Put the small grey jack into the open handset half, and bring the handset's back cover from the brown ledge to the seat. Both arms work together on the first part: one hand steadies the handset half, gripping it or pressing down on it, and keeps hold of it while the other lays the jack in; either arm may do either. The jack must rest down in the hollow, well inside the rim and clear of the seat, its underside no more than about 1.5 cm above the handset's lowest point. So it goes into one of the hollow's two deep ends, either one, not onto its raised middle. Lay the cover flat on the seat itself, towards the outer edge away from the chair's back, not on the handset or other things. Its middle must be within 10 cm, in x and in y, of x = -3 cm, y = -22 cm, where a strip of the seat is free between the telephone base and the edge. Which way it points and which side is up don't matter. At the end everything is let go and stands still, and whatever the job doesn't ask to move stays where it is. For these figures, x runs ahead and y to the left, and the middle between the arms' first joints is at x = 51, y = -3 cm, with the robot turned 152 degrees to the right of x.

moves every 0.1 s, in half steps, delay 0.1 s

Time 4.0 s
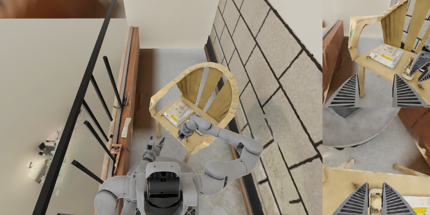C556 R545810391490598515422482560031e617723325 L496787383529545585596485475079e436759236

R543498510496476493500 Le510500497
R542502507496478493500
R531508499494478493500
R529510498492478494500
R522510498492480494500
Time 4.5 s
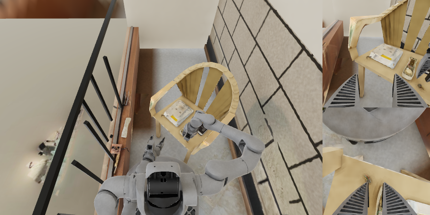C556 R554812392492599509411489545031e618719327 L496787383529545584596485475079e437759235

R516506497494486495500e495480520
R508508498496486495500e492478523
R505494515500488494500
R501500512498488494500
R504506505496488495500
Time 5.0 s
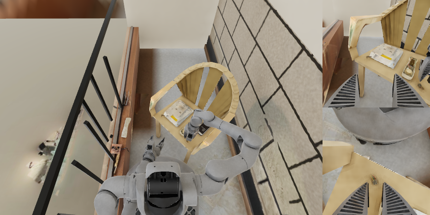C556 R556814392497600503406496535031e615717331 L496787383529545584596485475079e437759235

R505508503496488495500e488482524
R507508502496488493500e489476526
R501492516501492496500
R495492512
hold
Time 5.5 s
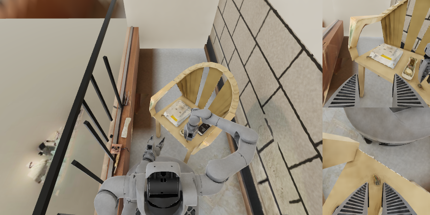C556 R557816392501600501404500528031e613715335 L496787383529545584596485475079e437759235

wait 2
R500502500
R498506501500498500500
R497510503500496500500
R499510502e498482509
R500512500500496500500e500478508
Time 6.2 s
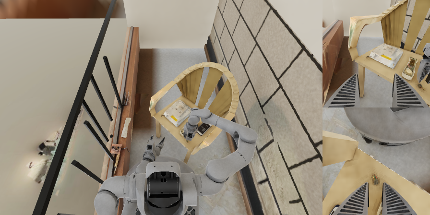C556 R557819390501600499403501525031e612714336 L496787383529545584596485475079e437759235

R496498516504496501500
R497502511502494501500
R499506504
R501508502e496484509
R500512500500496500500e496482509
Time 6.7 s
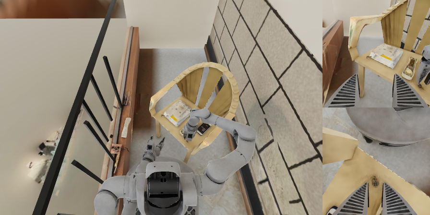C556 R557821391500600499402500522031e612712338 L496787383529545584596485475079e437759235

R498502515504494499500
R499502511
R501508502
R501510502
R502512499e497488505
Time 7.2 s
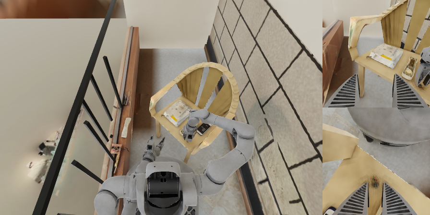C556 R556821393500600501402500520031e611710339 L496787383529545584596485475079e437759235

R501512496e498486507
R499502511
R499504511
R501508504
R501508502
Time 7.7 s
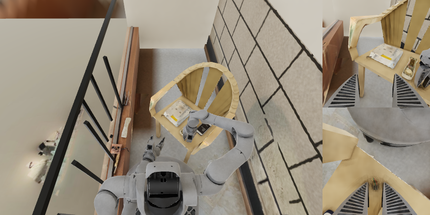C556 R556823393500600501402500519031e611709340 L496787383529545584596485475079e437759235

R500508500
R502510499
R502510499
R502510499e497490505
R502510499e497488505
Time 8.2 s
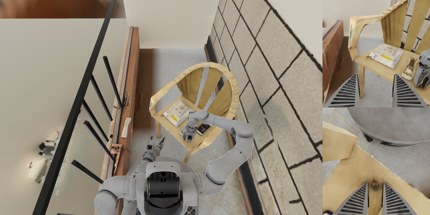C556 R556824393500600501402500519031e610709340 L496787383529545584596485475079e437759235

R500500500
R500500500
R502510491
R501504496
R501500498
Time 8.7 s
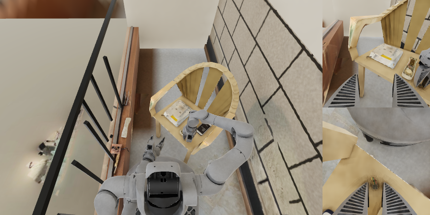C556 R556824393500600501402500519031e611709340 L496787383529545584596485475079e437759235

R501498498
R502498499500500500476
R500500500500500500476e499490504
R500500500500500500491e499490504
hold
hold
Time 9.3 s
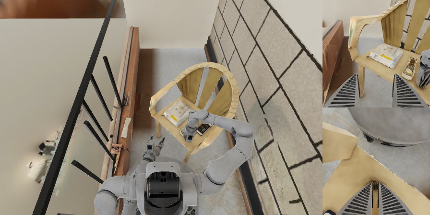C556 R556824393501600501402500519011e611708340 L496787383529545584596485475079e437759235

hold
hold
hold
hold
hold
hold
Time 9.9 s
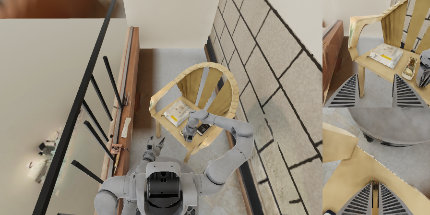C556 R556824393501600501402500519011e611708340 L496787383529545584596485475079e437759235

hold
R501480502500504500490
R501460504500510500490
R505454509502524499490
R505458515502534501490
R508464519502540501490
R510464520502540499490
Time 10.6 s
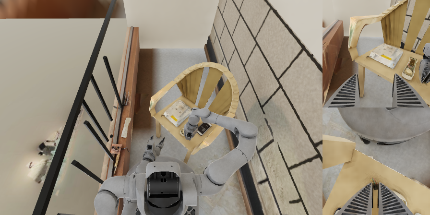C556 R557815394500600500409500541011e613705339 L496787383529545584596485475079e437759235

R511466524502540499490e506474498
R512468526502540501490e504472501
R513468536504540501490
R514474533502542501490
R518480532500542500490
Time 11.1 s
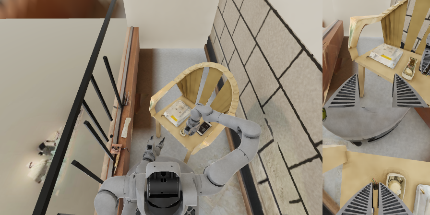C556 R560808399500600501432499573011e614701338 L496787383529545584596485475079e437759235

R521482536502542499490
R520486534502540499490
R520490534500540500490e491482513
R520494534500540500490e488480516
R519486544504540499490
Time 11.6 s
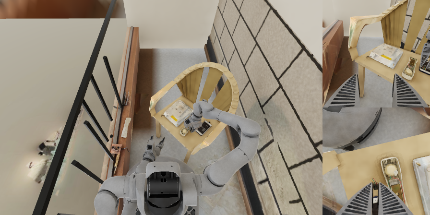C556 R564806405500600500459500591011e612700340 L496787383529545584596485475079e437759236

R518492541504540499490
R517496537502540501490
R516502527500536500490 L529508508499508502500
R515504523500530500500 L557518517498516507500
R512504519500526500500 L567522522496522507500
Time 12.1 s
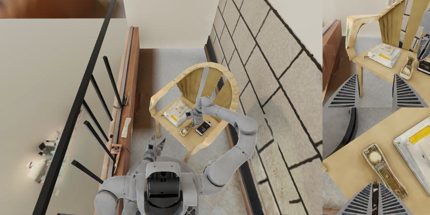C556 R568804413500600502490498599010e610699343 L502789384533546582595486470079e437761240

R508504512500516500500e490492509 L541512517497514505500
R508504512500516500500e491490511 L539512520498512507500
R509496524502522499504 L556522519498518507500
R512498528502526499500 L566522525496522507500
R506502515500516500500 L541514517498514507500
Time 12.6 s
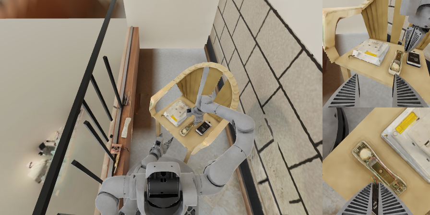C556 R570805418500600502510498599010e607699346 L517794388543551574589490455079e438769257

R507506510500516500500 L538514522498512507500
R507504517501524502500 L551524525498518507500
R512506519501528502500 L561526530496522507500
R514510519500528500500 L559526531496522509500
R512510519498528501500 L558528535496522509500
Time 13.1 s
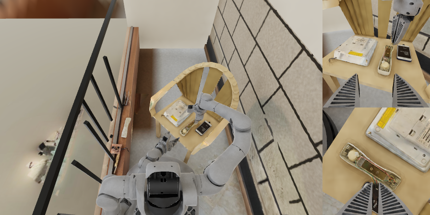C556 R572805422500600503529497596010e604701348 L529799393551556566582493443079e439773274

R511510517498526501500 L554528534496520507500
R512512519500526500500 L547532538496522507500
R511514517500526500500 L542534538496522507500
R508514514500524500500 L532530537498518509500e505490574
R506512507500516500500 L522518527500512506500e508492548
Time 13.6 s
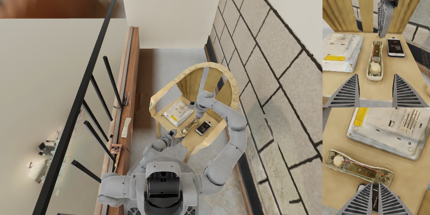C556 R575807427500600503550497587010e599704352 L541809400558562553570496429079e439773294

R507516510498522501500 L511504517
R509518516498530501500 L503498510
R508518512500524500500 L501496504
R506522505500516500500 L501496502
R502522501498514501500
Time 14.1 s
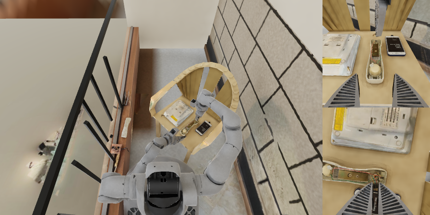C556 R576810431500600503565497576010e594708354 L543809402558562552569496427079e440772299

R500520500498512501500
R500516500500508500500
R500514500500506500500
R500514500498508501500
R501514502498508501500
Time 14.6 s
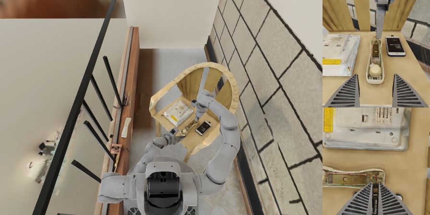C556 R577813432501600503572498570010e591710355 L543809402558562552569497427079e440772299

R500514500500506500500
R498510499e498498501 Le508502493
R499506496e501494502 Le508502493
R498496507
R498496507
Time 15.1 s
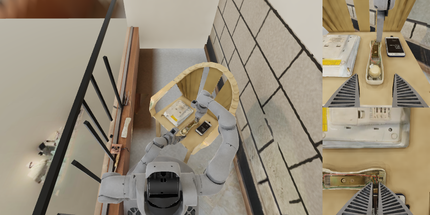C556 R577815431501600502573498568010e590711356 L543809402559562552569496427079e441772298

R497500503
R499500502
hold
hold
hold
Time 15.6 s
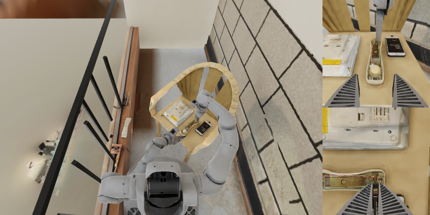C556 R577815432501600503573498568010e590711356 L543809402559562552569497427079e441772298

hold
L512516513
L522528525
L521526529500502500500
L517514522
L514510519
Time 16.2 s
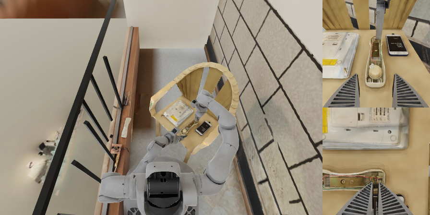C556 R577815432501600503573498568010e590711356 L546815406559562552568496427079e443772301

L515508514
L512508513
L512506511
L509504510
L509502510
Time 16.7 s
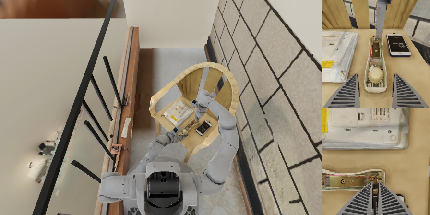C556 R577815432501600503573498568010e590711356 L549817409559562551568496427079e445771303

L509502508
L509502508
L509504508
L506502507
L503498503500500500470
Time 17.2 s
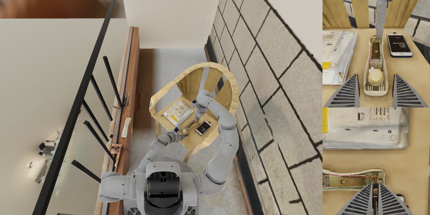C556 R577815432501600503573498568010e590711356 L550819410559562551568496427079e446771304

L501496502500500500470
L501496502500500500487
L501498502500500500494
L500498500500500500493
L500500500500500500493
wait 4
R500504500
R501508502
R501510502
